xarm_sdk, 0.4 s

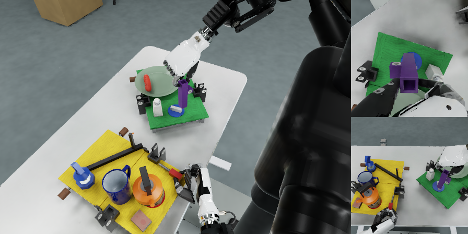R 390 -115 171, 0 0 -100, 46 89 1, 23, tips -16 120 199, -18 162 214, -29 117 165, -49 121 160, -70 124 156. L 273 118 25, 92 -9 -38, -10 -100 0, 17, tips 20 110 206, 22 159 209, 30 114 157, 51 119 153, 72 124 149. Camera 112 398 697, 33 -55 -77, -86 -51 0
right.set_servo_cartesian([390.1, -115.0, 170.6, 179.7, 0.1, 152.5])
right.set_gripper_position(206)
right.move_thumb(-16.5, 119.9, 198.7)
right.move_index(-17.7, 162.2, 214.5)
right.move_middle(-28.6, 117.0, 164.6)
right.move_ring(-49.4, 121.1, 159.9)
right.move_little(-69.8, 124.2, 155.5)
left.set_servo_cartesian([273.2, 117.8, 25.2, 180.0, -67.9, -5.6])
left.set_gripper_position(144)
left.move_thumb(20.5, 110.1, 205.6)
left.move_index(21.7, 159.1, 209.0)
left.move_middle(30.1, 114.2, 157.4)
left.move_ring(51.0, 119.1, 153.1)
left.move_little(71.7, 124.4, 148.6)

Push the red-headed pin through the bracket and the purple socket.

right.set_servo_cartesian([382.9, -23.6, 171.7, 180.0, 0.3, 164.0])
right.set_gripper_position(0)
right.move_thumb(-16.4, 119.9, 198.7)
right.move_index(-17.8, 162.1, 214.5)
left.set_servo_cartesian([269.1, 98.5, 33.9, 179.9, -68.2, -3.8])
left.set_gripper_position(0)
left.move_thumb(20.5, 110.2, 205.6)
left.move_index(21.7, 158.9, 209.0)
left.move_ring(51.0, 119.1, 153.0)
